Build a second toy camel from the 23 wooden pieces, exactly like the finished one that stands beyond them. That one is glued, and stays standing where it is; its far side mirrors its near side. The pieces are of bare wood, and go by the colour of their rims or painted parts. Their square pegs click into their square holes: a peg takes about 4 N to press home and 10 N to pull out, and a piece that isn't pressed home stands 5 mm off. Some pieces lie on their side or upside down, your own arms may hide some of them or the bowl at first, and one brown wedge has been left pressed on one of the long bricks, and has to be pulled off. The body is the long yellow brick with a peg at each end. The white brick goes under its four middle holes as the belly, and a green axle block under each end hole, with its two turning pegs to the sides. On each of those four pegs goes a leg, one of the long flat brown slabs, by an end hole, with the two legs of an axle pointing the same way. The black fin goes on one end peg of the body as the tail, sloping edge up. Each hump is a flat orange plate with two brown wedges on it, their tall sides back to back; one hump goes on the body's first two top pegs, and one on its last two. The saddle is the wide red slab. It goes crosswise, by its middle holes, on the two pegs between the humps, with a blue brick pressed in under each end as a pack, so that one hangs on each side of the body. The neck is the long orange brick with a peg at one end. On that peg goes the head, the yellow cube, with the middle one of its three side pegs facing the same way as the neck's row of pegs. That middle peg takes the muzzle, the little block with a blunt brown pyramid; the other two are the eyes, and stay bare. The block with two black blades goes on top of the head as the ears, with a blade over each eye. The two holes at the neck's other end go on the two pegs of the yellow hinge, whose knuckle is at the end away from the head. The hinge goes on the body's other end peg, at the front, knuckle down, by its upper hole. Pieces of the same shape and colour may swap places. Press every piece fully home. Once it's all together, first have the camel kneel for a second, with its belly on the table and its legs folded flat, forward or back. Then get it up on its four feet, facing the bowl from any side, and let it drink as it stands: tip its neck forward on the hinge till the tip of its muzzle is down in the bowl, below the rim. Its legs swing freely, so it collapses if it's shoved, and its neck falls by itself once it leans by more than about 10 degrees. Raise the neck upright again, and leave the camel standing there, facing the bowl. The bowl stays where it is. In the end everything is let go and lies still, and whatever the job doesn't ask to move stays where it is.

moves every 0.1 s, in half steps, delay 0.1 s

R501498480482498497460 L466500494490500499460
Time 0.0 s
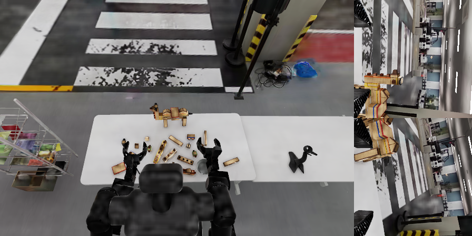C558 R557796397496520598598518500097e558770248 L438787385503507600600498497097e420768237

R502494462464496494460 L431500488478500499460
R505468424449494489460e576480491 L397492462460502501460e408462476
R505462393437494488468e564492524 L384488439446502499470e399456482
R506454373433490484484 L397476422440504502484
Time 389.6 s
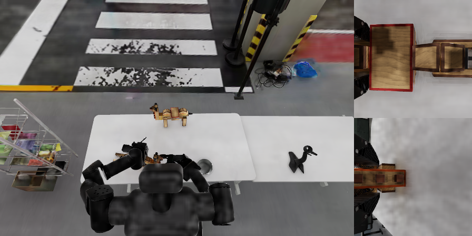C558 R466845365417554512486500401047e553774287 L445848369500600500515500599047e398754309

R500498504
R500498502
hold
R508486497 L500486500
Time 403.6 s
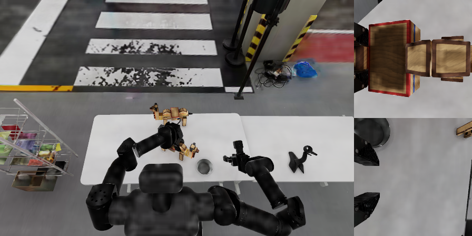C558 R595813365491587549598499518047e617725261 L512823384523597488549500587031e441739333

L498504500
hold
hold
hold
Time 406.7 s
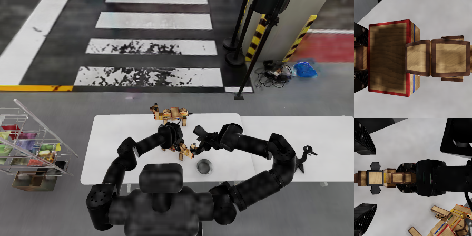C558 R532789374457587525549499587079e610684310 L512823385523597488549499587031e441739333

R492522501
R490518503
R492518503
R496512500
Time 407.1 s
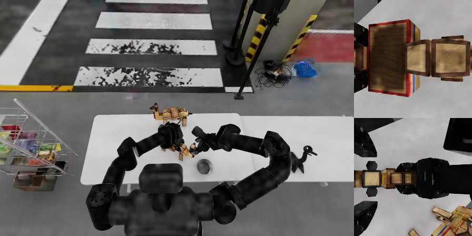C558 R531793374457587525549500587074e608684314 L512823385523597488549499587031e441739333

R496510500
R494512502
R494512500
R496510500
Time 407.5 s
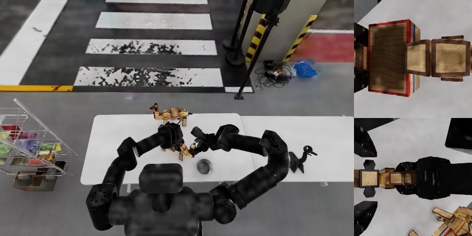C558 R530795375457587525549500587074e607685315 L512823385523597488549499587031e441739333

R496508500
R496506500
R496506500
R498504500
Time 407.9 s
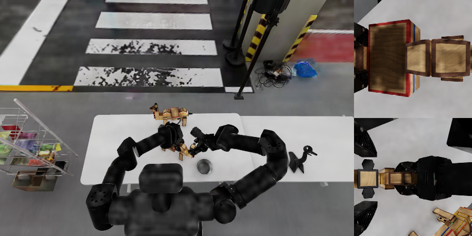C558 R530796375457587525549500587074e606685317 L512823385523597488549499587031e441739333

hold
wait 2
R498500498502500500495
R498500496502500500495
R496500494500500502494
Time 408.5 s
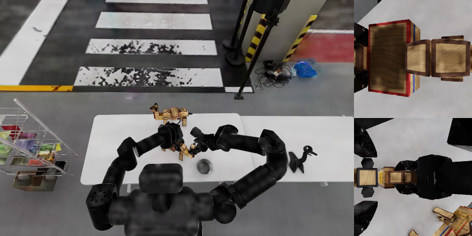C558 R530796375457587525550499587072e606686317 L512823385523597488549499587031e441739333

R498500498500500502494
R500500498500500500494
R500500498500500500494
R500500498500500500494
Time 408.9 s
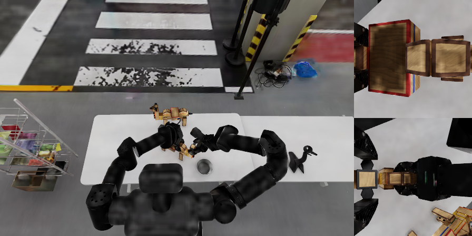C558 R529796375456586525550500587065e606686316 L512823385523597488549499587031e441739333

R500500498500500500494
R500500500500500500495
R510502495500500500495
R519504491500498500507
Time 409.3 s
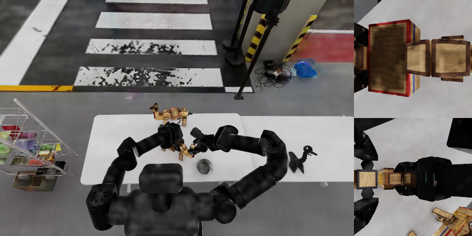C558 R529796375456586525550499587063e607686316 L512823385523597488549499587031e441739333

R525506486
R525508486
R535514482
R546520475
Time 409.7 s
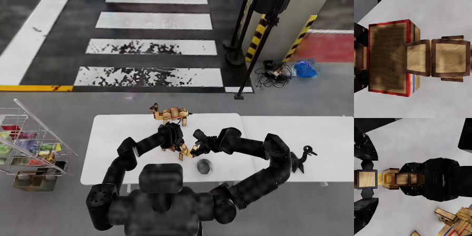C558 R534798373456586525549499587064e610688312 L512823385523597488549499587031e441739333

R550526473
R548530473
R546534473
R544536475
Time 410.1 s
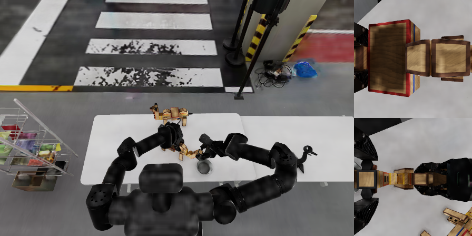C558 R542802368456586525548499588064e615691304 L512823385523597488549499587031e441739333

R539538477
R539540477
R537546480
R537550480
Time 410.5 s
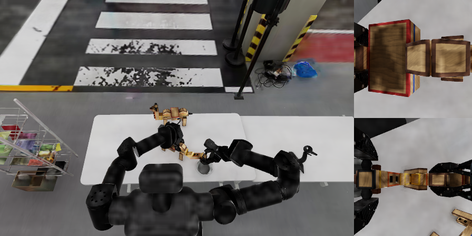C558 R550810363456586525548499588063e618697297 L512823385523597488549499587031e441739333

R533554482
R531556482
R529560484
R525560484
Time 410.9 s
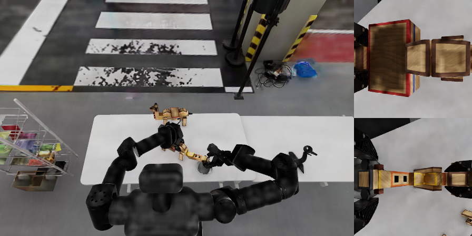C558 R556820360455586526549499587063e617700298 L512823385523597488549499587031e441739333

R521562487
R517562489
R513540491
R510536493
